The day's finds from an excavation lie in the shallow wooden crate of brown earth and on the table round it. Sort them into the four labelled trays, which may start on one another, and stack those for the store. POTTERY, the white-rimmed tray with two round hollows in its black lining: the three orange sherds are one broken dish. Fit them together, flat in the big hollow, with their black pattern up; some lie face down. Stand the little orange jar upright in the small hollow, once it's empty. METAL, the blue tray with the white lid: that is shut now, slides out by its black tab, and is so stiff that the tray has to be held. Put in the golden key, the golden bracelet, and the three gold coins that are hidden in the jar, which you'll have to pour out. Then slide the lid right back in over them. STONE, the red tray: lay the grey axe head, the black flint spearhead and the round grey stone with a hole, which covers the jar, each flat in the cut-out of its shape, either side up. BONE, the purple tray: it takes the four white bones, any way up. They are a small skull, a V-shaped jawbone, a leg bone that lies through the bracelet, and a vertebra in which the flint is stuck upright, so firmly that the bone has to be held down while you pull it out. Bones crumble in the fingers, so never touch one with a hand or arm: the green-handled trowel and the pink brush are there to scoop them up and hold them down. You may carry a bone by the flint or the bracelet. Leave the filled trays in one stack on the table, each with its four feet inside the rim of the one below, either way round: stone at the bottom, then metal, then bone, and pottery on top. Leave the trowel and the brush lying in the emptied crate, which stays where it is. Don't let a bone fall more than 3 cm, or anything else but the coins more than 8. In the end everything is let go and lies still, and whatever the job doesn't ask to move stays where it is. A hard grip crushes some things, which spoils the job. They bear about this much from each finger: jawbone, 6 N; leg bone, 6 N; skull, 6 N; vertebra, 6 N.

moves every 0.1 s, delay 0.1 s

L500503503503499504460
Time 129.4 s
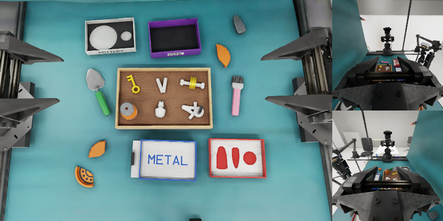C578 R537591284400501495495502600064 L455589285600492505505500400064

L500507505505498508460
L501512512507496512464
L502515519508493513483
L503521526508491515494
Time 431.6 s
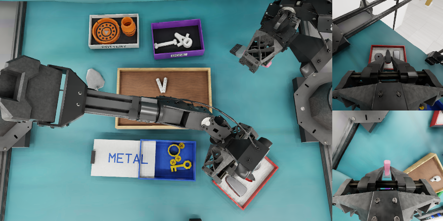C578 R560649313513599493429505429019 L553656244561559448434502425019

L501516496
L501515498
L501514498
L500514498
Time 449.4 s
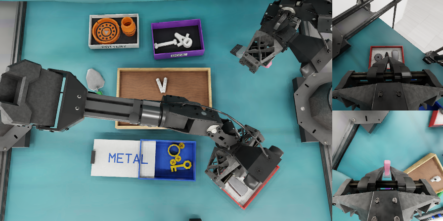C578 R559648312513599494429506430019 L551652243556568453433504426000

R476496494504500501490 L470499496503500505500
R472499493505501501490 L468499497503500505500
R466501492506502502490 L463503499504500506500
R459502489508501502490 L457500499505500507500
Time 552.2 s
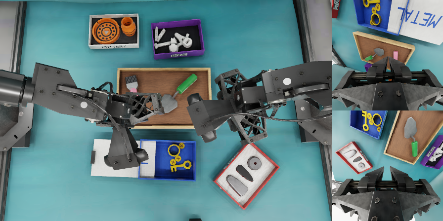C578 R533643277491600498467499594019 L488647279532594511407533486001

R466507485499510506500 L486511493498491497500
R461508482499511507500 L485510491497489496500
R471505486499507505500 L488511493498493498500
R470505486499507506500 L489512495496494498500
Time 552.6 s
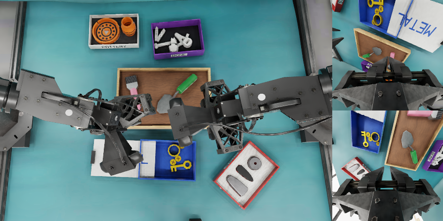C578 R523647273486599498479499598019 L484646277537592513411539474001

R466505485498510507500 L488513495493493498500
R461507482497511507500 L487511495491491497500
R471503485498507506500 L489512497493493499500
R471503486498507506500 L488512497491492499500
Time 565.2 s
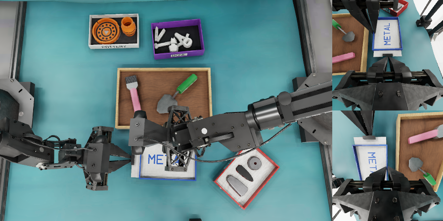C578 R499662263472596499506503600003 L476662253574568496496499400001

R499499500 L491491500489503513500
R499492500 L486485499491504512500
R499486500 L482480497493505511500
R498471501 L480477497496506510500
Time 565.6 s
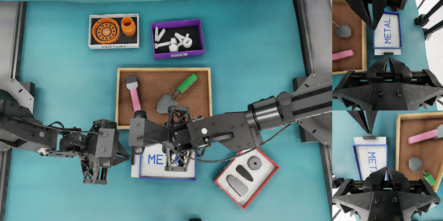C578 R499662263473596499506503600003 L473659254564576487494488401001

R497457501 L479477498498505509500
R493456500500499503498 L483483499501504506500
R492451499500499504498 L483487497504506506500
R493448500500499504498 L481489495505506506500
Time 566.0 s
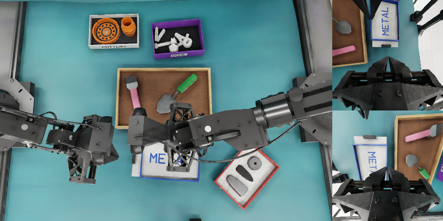C578 R501655264476597500506502600003 L468652254555581482492484402001

R492442499499499505498 L479488492505507506500
R493455499499500504498 L484491492504506504500
R495454498499499504498 L484491494505505505500
R497450497499498504498 L482490496507504506500
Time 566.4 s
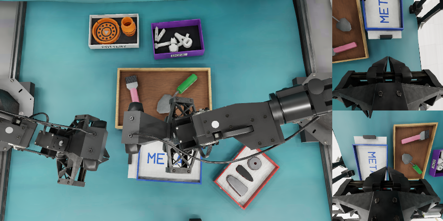C578 R500643264476597500506502600003 L463649254549586485488489401001

R498446496499497505498 L481488496508505506500
R507449494499493505498 L476486496512506506500
R515454490499488504498 L473485498515507506500
R525465485499484504498 L471484497513508510500
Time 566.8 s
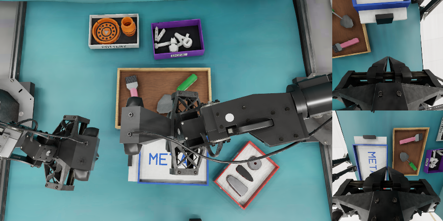C578 R502631263475597498501502600003 L456644254542590493484499401001

R534479482499481503498 L472484499508507515500
R527488485499485502498 L479488499504504512500
R528491485499485502498 L479489499503504514500
R532492486499483502498 L476488498503505516500
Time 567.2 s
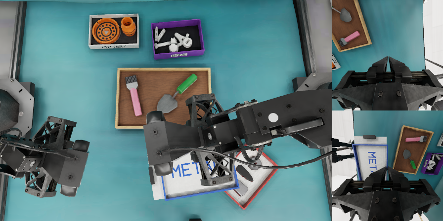C578 R512626259475597493482503598003 L449639254529596499477506403001

R527491486499485502498 L479490498502504514500
R529492484499484502498 L481491498502503512500
R533494485499482502498 L481491497502504513500
R527494487499485502498 L484493497502503510500
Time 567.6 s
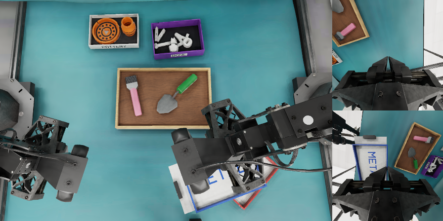C578 R522625255476596488464503593003 L443635254514599501471505404001

R529494485499484501498 L488496497502503508500
R532494484499482501498 L489498497501503507500
R528496487499485501498 L491498497501502505500
R530499486499485501498 L493500497501502503500
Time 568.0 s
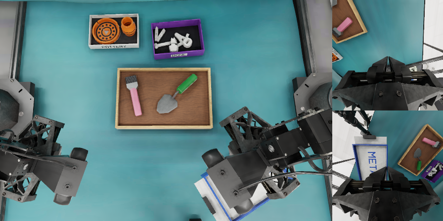C578 R533624250479596483447503585003 L440633254506600502469504405001

R533504485499483500498 L496501496
R529516485499484501498 L496502496
R522527488499488501498 L496502497
R512521492499493501498 L496501496
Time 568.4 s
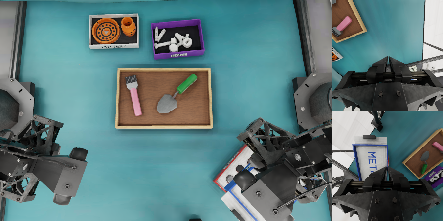C578 R543628246482596479433503574003 L439633254505600502468504405001

R505525495499496500498 L497502498
R501528496 L498501499
R500531497
R500527497
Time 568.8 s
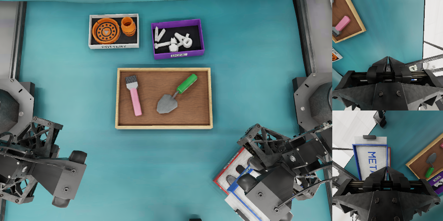C578 R545637245482596478430503571003 L439633253504600503467504406001

R500523497
R500520497
R500517498
R500514498
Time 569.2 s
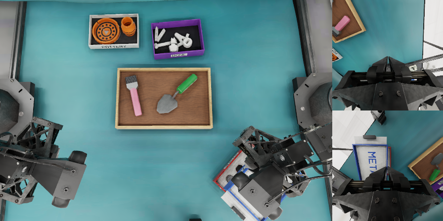C578 R545645245482596478430503571003 L438633253504600503467504406001

R500512497
R500512498
R500509498
R501509497
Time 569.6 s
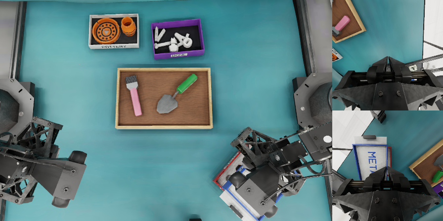C578 R545648245482596478430503571003 L438633253504600503467504406001

R501510498
R501508498
R501505497
R501503497
